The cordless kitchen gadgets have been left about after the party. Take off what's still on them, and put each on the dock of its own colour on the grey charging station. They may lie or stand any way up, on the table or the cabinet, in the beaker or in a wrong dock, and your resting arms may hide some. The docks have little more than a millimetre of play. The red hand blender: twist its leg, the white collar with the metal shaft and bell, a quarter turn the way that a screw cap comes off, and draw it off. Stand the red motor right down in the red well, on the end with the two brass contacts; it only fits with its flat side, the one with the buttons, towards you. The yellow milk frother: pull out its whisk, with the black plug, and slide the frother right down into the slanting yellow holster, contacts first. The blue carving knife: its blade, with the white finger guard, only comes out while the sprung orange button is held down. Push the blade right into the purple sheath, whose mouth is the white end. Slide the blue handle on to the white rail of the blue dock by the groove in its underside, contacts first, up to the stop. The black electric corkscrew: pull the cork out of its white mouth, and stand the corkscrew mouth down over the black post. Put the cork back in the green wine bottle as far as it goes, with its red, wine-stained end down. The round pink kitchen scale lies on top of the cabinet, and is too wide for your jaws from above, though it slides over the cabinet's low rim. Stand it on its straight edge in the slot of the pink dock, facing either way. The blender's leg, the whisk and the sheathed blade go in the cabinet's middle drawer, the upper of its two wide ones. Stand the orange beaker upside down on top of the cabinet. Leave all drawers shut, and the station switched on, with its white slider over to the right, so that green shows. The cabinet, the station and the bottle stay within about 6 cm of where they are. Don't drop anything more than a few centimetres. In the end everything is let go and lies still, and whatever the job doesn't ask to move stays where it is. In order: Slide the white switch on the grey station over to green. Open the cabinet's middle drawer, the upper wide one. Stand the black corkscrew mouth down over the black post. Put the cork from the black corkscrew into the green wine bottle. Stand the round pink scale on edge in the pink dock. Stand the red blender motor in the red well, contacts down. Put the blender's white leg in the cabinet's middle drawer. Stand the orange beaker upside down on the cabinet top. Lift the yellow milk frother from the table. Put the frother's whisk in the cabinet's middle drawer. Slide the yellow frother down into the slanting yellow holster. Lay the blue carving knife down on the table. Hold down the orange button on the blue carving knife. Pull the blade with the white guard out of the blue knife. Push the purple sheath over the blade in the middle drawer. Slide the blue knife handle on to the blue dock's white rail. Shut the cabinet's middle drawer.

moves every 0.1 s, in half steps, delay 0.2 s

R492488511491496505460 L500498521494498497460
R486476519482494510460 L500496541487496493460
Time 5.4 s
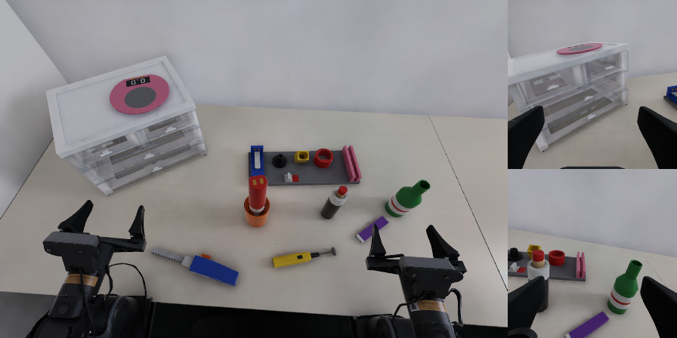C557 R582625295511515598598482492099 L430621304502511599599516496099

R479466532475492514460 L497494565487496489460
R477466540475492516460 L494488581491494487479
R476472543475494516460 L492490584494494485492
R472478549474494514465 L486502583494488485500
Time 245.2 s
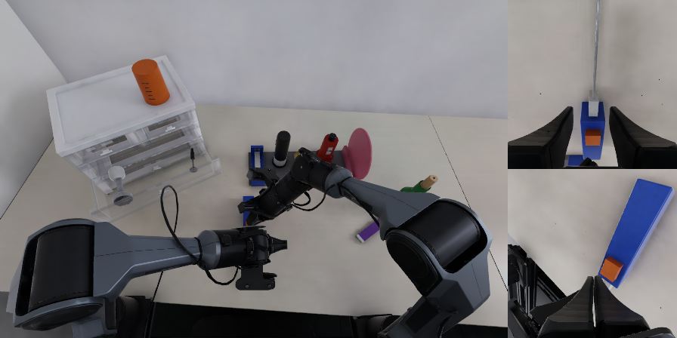C557 R501657308445581479576559527000 L501663295498596526400499497037

R496526497 L498546508
R495520496 L499540507
R495512496 L497528504
R500514496 L498518501
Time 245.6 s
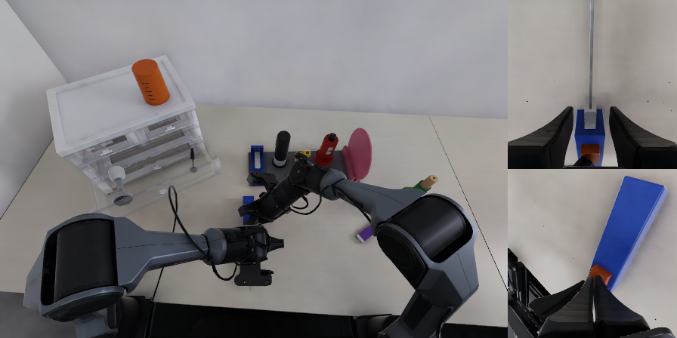C557 R501662308446582480577558528000 L501670297498596526400499498037

R503518494498498496500 L496510497
R505518493 L498508496
R507522492497498495500 L498508496500500500463
R509526491497498495500 L498506496500500500463
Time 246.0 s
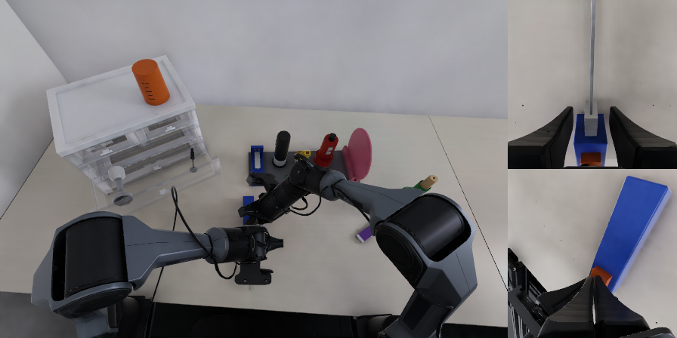C557 R500663308445581480576559528000 L501672298498596527400499498037

R510530490498496492500 L498506496500500500478
R512532489498496492500 L496504497500500500490
R512528489498496492500 L496504497500500500490
R513526491498496492500 L496504497500500500490
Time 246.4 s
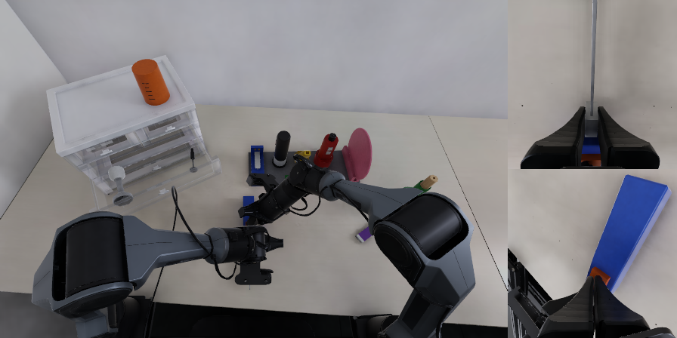C557 R500664308445581480576558528000 L501672298499596527400499497011

R512524489496496493500 L496504497
R510524490496498493500 L496504497
R510524490496498493500 L496504497
R512524489496496493500 L496504497
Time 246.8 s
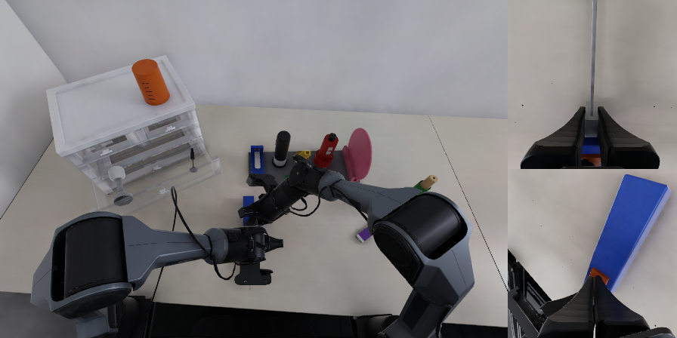C557 R500664308445581480576558529000 L501672298499596527400500498011

R510522490497498495500 L497504499
R510520490497498495500 L497502499
R510520490497498495500 L497502499
R510520490497498495500 L497504499
R510522490497498495500 L497504499
R510522490497498495500 L496502497
R510520490497498495500 L496502497
R509520491497498495500 L497504499
R509520491497498495500 L497502499
R510520490497498495500 L497502499
R510520490497498495500 L499504494
R510520490497498495500 L499504489498500501490
R510520490497498495500 L499504489
R510522490497498495500 L498506485496500500490
R510520490497498495500 L499504482
R510520490497498495500 L500504479
R510520490497498495500 L501504477
R510520490497498495500 L501504472
R510520490497498495500 L500504466
R510522490496498493500 L501504461
R510522490496498493500 L502502453
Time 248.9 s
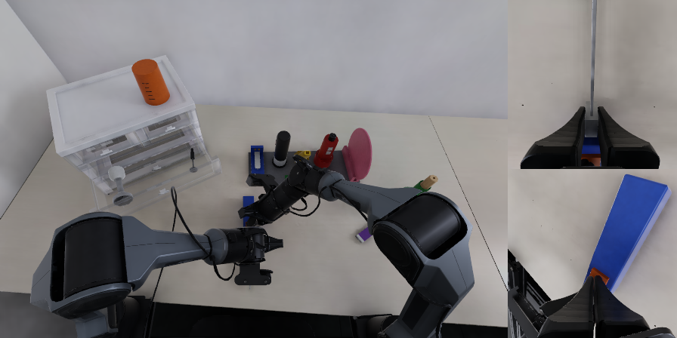C557 R500664308445581480576558529000 L501672298500596528400500497011

R510522492497500495500 L502502449
R510522497499500494500 L503502448
R510522501501502493500 L503502448
R512522505502504495500 L503502448
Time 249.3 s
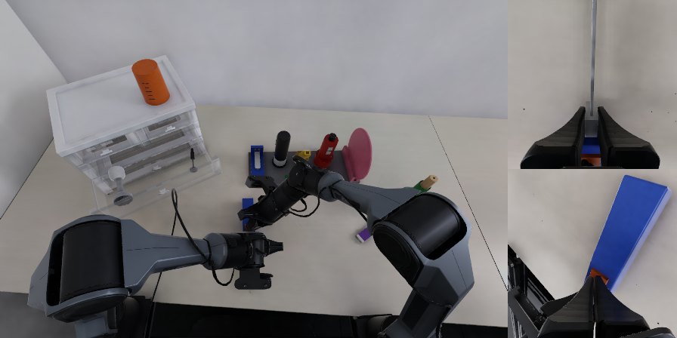C557 R500664306446581477575559529000 L501672295500596528400501497011

R512522509502504495500 L503502452496504502490
R513522511503504494500 L502502453
R511522512503504494500 L502504451494502501490
R512522514503504494500 L504504450494502501490
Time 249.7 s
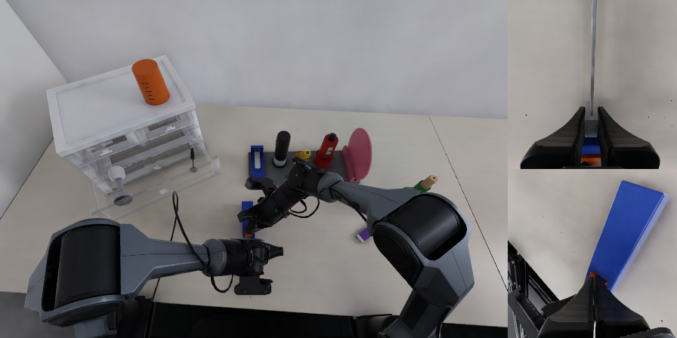C557 R500664305446580476575559529000 L501672293499596529400500497011

R513522516503504494500 L504502454494502501490
R513522516503504494500 L503502460494502501490
R511522517505506493500 L503502464493502499490
R511522517505506493500 L504502466493502499490
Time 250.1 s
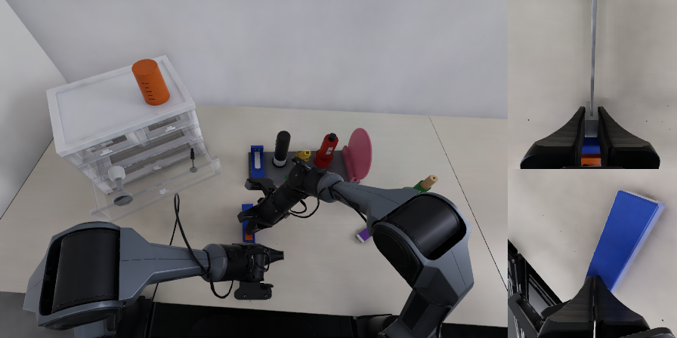C557 R500664305446580475575560529000 L501672291499596529400500497012

R511522517505506493500 L504502466493502499490
R511522517506504494500 L502502467494502501490
R511520517506504494500 L502502467494502501490
R511520517506504494500 L502502467494502501490
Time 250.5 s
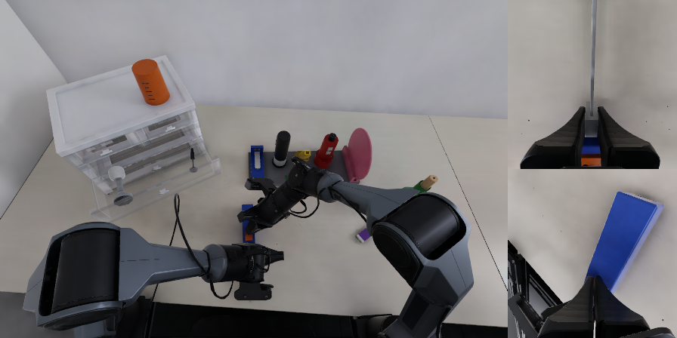C557 R500664305446580475575560529000 L501672291499596529400500497012

R511522517506504494500 L502502467495502498490
R511522517506504494500 L502502467495502498490
R511520517506504494500 L502502467493502499490
R511520517506504494500 L503502469494502501490
R511522517506504494500 L503502469
R511520517506504494500 L500502468
R519532514506502490500 L502504487493500499490
R527544512504502486500 L503506505493500499490
R526542513505502488500 L504506520493500499490
R526540513505502488500 L501506536494500501490
R526540513505502488500 L503506526
R525540512505502488500 L502506515
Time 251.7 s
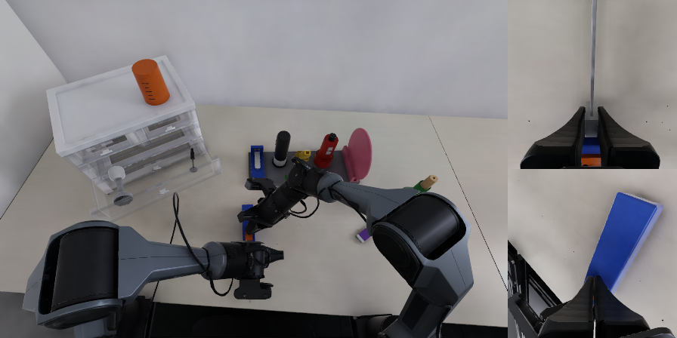C557 R500664305446580475575559528000 L501672291500597525400500497012

R525540512505502488500 L503506510
R525540512505502488500 L503506505
R525538512505502488500 L502506499
R525538512505502488500 L502506495
R523538513505502488500 L502506487
R523538513505502488500 L501506481
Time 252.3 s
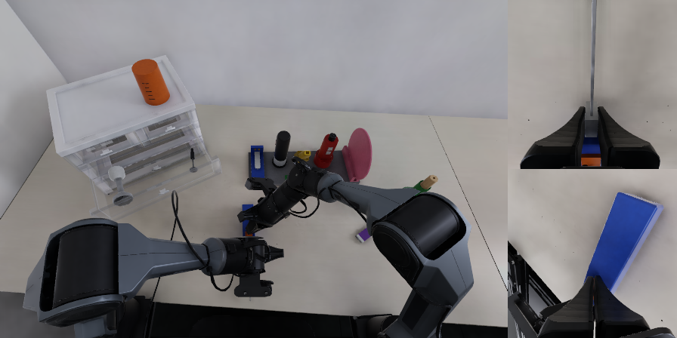C557 R500664305446580476575559528000 L501672291500597525400500497012

R523538513505502488500 L500506475
R525540512505502488500 L501506472
R525540512505502488500 L500506468
R525540512505502488500 L500506470
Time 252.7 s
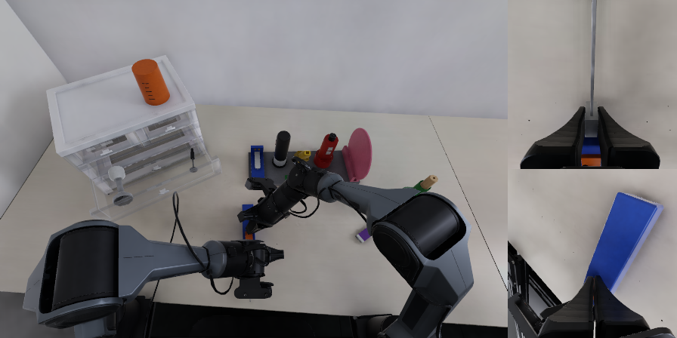C557 R500664305446580476575559528000 L501672291499596527400500497012

R525538512505502488500 L500506470
R523538513505502488500 L500506468
R523538513505502488500 L500506466
R525538512505502488500 L500506470
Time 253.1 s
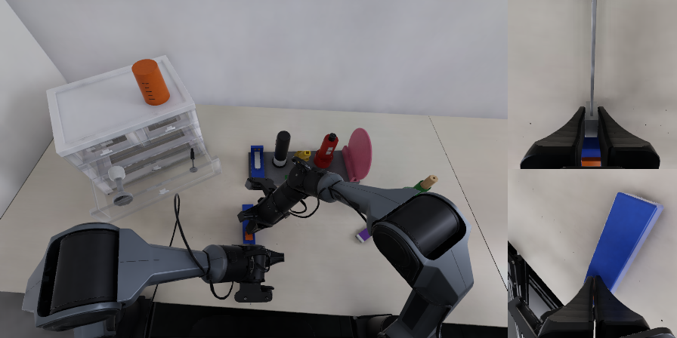C557 R500664305446580476575559528000 L501672289499596527400500497012

R525540512505502488500 L500504475
R525540512505502488500 L500504479
R523538513505502488500 L500504479
R523538513505502488500 L498504480
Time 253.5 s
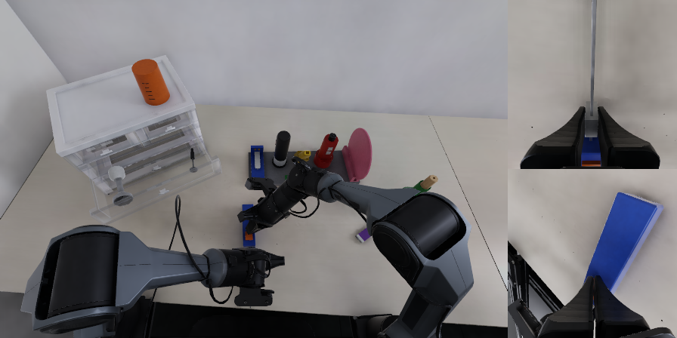C557 R500664305446580476575559528000 L501672288499596527400500497012

R523538513505502488500 L498504480
R525540512505502488500 L500504484
R525540512505502488500 L501504486
R525540512505502488500 L499504487
R525538512505502488500 L499504487
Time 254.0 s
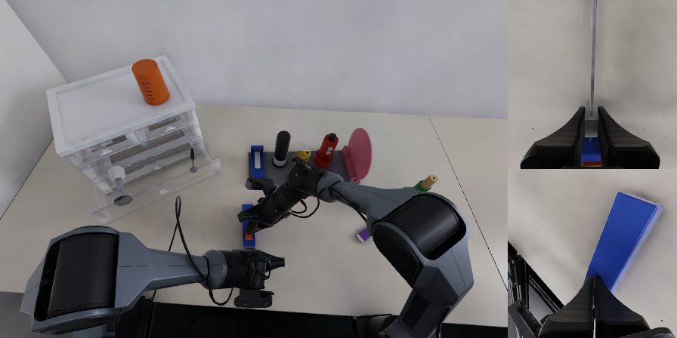C557 R500664305446580476575559528000 L501672287499596527400500498012

R525538512505502488500 L499504487
R523538513505502488500 L499504487
R523538513505502488500 L500504488
R523538513505502488500 L500504488
R525540512505502488500 L500504488
R525540512505502488500 L500504488
R525540512505502488500 L500504488
R525538512505502488500 L500504488
R523538513505502488500 L500504488
R523538513505502488500 L500504488
R500500500500500500500 L500500500500500500490
R500500500
R503506501
R503506501
R521532505501500490500 L501502511
R536558507502500483500 L501504522497498499490
R544570510504500477500 L500504530
R543566508503500480500 L502506540495498498490
R540562510503500480500 L501508552495498498490
R538562511504500482500 L502508540
R540562510504500482500 L501508527
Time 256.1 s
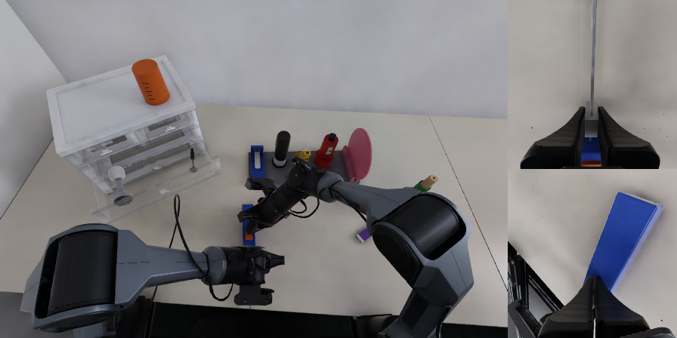C557 R500664305446581476575559529000 L501672288500597523400500497012

R540560510504500482500 L500508521
R538560511504500482500 L500508516
R540560510504500482500 L501508511
R540560510504500482500 L500508504
R540562510504500482500 L501508497
R540562510504500482500 L499508494
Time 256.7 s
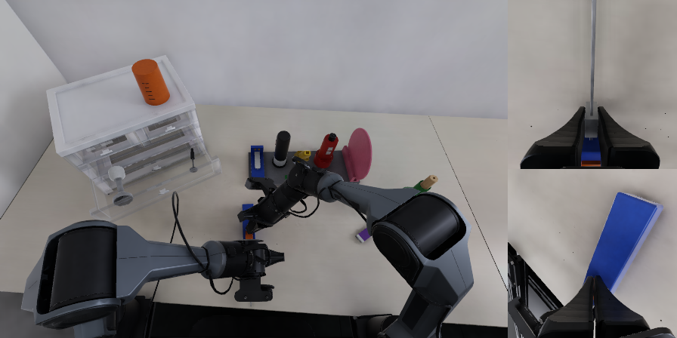C557 R500664305446581476575559529000 L501672288500598522400501496011

R540562510504500482500 L500508488
R540562510504500482500 L499508482
R540560510504500482500 L500506479
R538560511504500482500 L499506482
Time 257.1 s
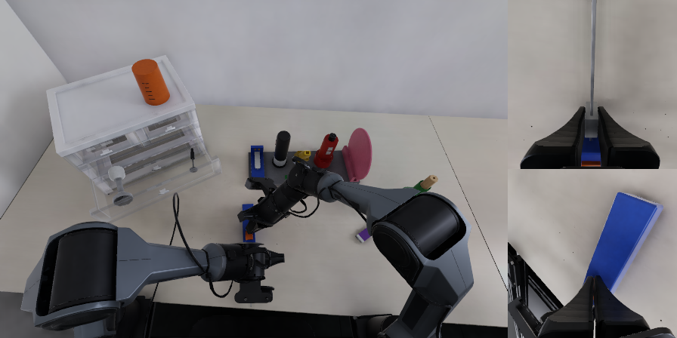C557 R500664305446581476575559529000 L501672288500597524400501496011

R540562510504500482500 L500506479
R540562510504500482500 L499506478
R540560510504500482500 L500506475
R538560511504500482500 L498506480
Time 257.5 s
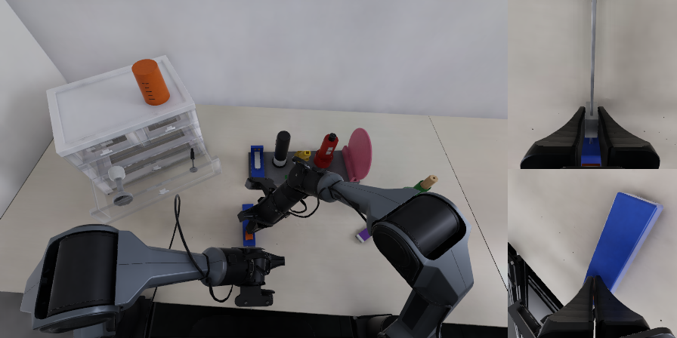C557 R500664305446581476575559529000 L501672286500597525400501496011

R540562510504500482500 L498506485
R540562510504500482500 L502502495
R540560510504500482500 L506496503
R540560510504500482500 L507496505
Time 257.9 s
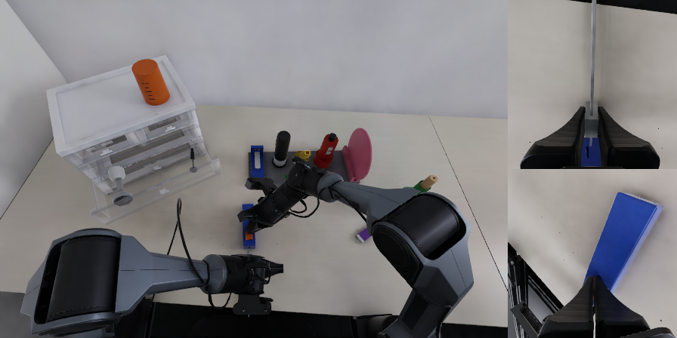C557 R500664305446581476575559529000 L500674283498597523400499497011

R540562510504500482500 L507494505
R540562510504500482500 L506496503
R539562508504500482500 L505496504
R540562510504500482500 L505496504
R540562510504500482500 L505496504
R540560510504500482500 L505496504
R540560510504500482500 L505496504
R540562510504500482500 L505496504
R540562510504500482500 L504498503
R540562510504500482500
R500500500500500500500 L500500500
hold
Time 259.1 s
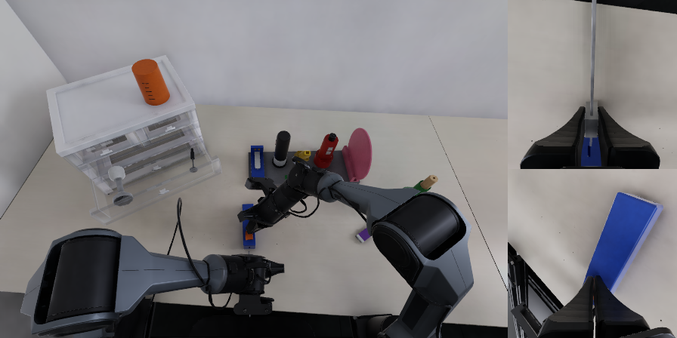C557 R500664305446581476575559529000 L501673283499597523400500497012

R504510500
R508512498
R506498499 L500478500
R506484499 L503458501
R506468499 L501434502
R505452502 L494420501
R504448500 L471422509
R503446501 L448430517
R495448503 L451452515
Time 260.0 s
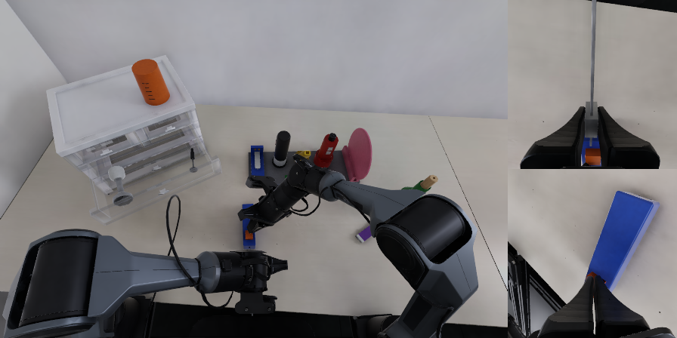C557 R502662305449582475578556528000 L502663283501597524400501497012

R507458505506492503540 L439462518
R521470505510484501540 L427466520
R528476505512480500532 L427466520
R546480504514472497512 L432468517
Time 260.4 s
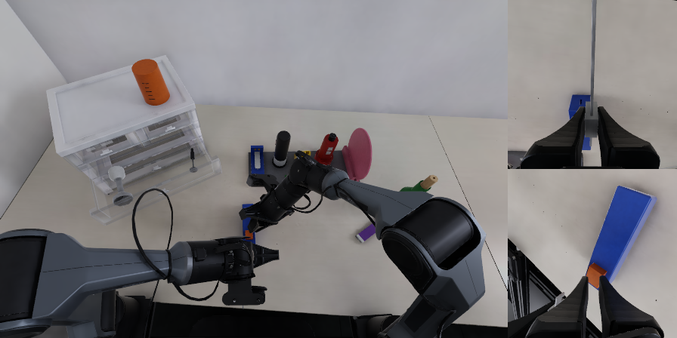C557 R504659305451583474578555530030 L494655288502597524400503496012

R561486503517464493500 L439474513
R574488502519458489500 L455484506
R578490500520454487500 L472492499
R580492499518454488500 L484498495
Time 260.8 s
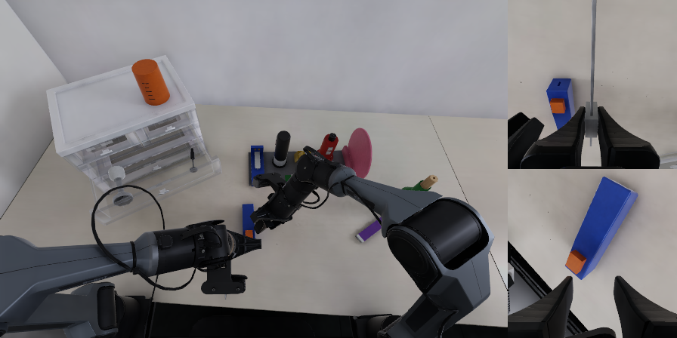C557 R513660306459587473573549547042 L486650291501597524400502496012

R581492501518454488500 L487500493
R582492503518454488500 L487500493
R582492503517454486500 L487500493
R582492503517454486500 L490500494
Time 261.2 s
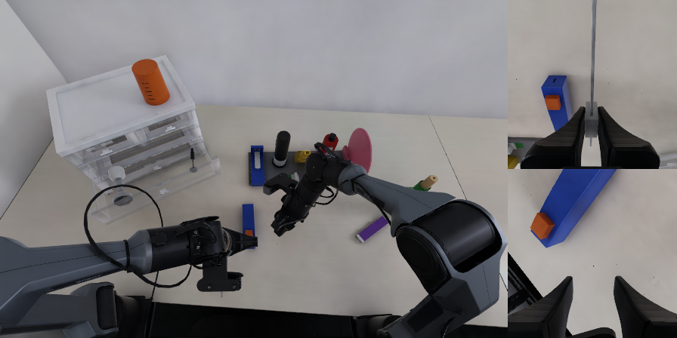C557 R526662306474593473562538568042 L485650291501597524400502496012

R583492505517454486500 L494500497
R582492507517456486500 L496500497
R580492508517456486500
R579492511519456485500
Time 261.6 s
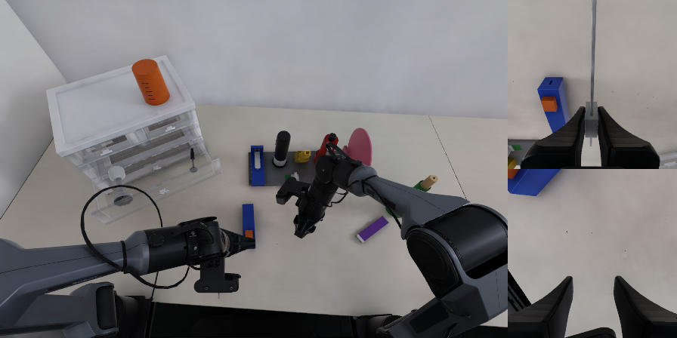C557 R540663306488596475545528585042 L484650291500597523400501497012

R579492516519456485500
R580492517519456485500
R579492518519456485500
R579490518519456485500
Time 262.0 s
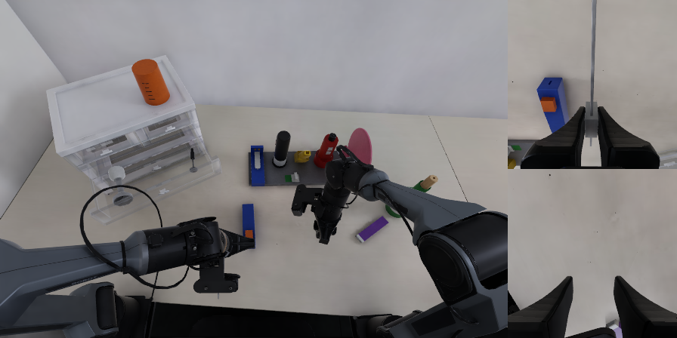C557 R553665306503598480525518595042 L484650291500597523400501497012

R580490520519454485500
R578490521519454485500
R578490521519454485500
R578490521519456485500
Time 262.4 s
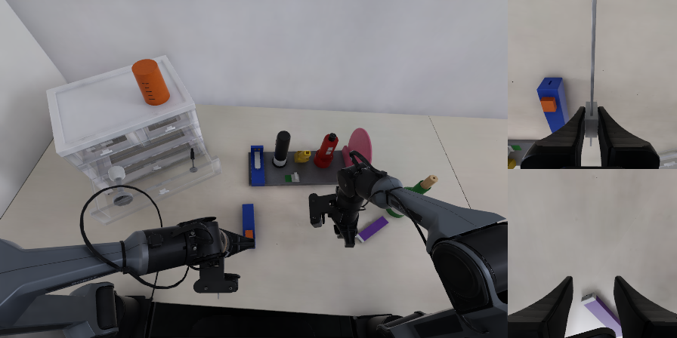C557 R567666307515598490501510599042 L484650291500597523400501497012

R578488521519456485500
R576488522519456485500
R572488522519458485500
R550486520515470490500
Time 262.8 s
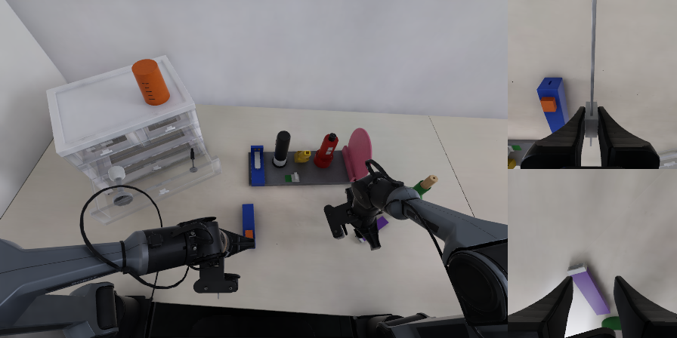C557 R580666309524597501476504597042 L484650291500597523400501497012

R543484520513474491500
R538484520513476491500
R536486516513478491500
R532486517512480493500
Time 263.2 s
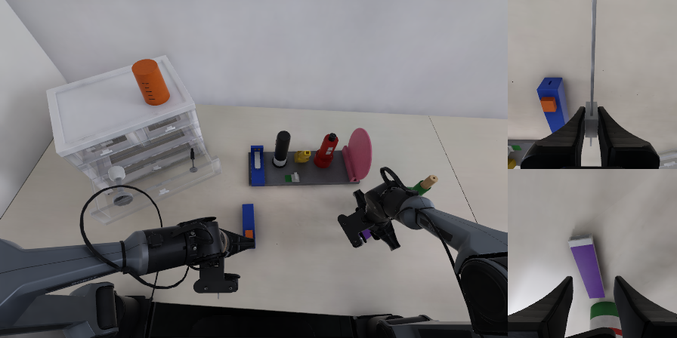C557 R588667310529595510461503592042 L484650291500597523400501497012

R522484515511486494500
R519484514509490495500
R518484513509490495500
R520484512510490497500
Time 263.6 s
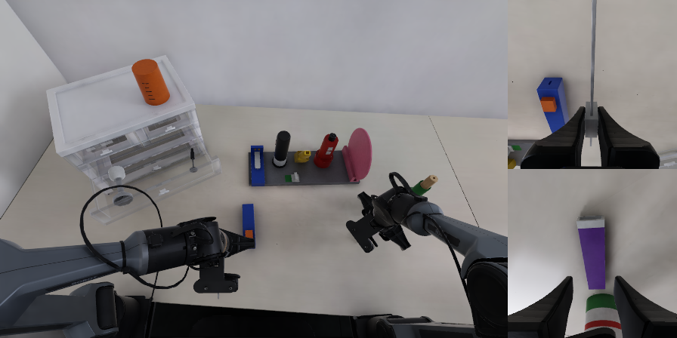C557 R592667311531594515452502588042 L484650291500597523400501497012

R520484512510490497500
R520484512509490495500
R514484513507492496500
R509484511508496498500
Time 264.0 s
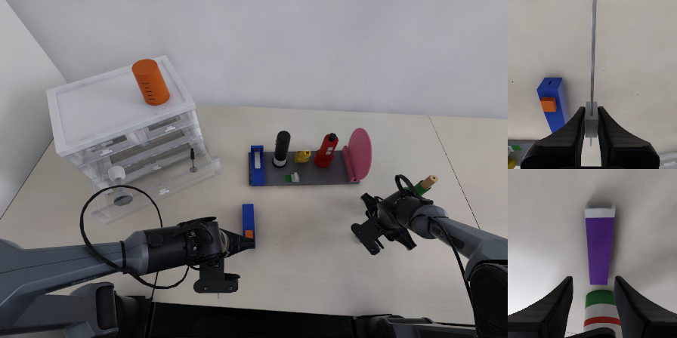C557 R595667311531593518447501585042 L484650291500597523400501497012

R504484511508498498500
R503484510506500499500
R503484510506502499500
R503484510507502501500
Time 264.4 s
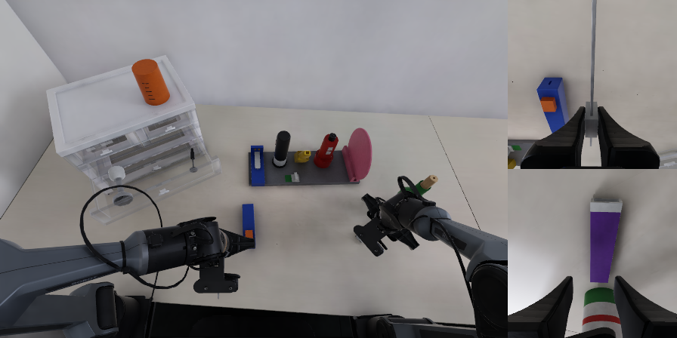C557 R596667311531593519445501583042 L484650291500597523400501497012

R502486508506502499500
R502490508
R500494504
R498496505
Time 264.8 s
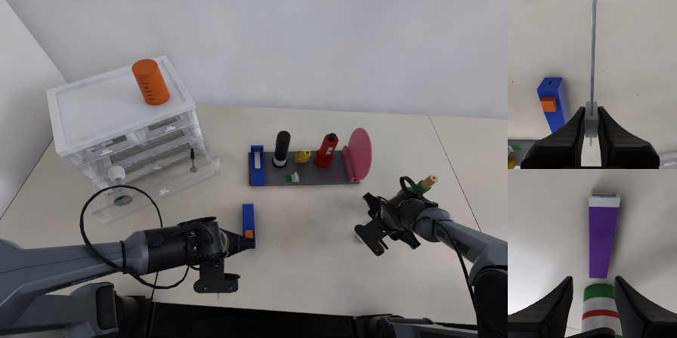C557 R596666312532592521445500583042 L484650291500597523400501497012

R498496505
R500498504
hold
hold
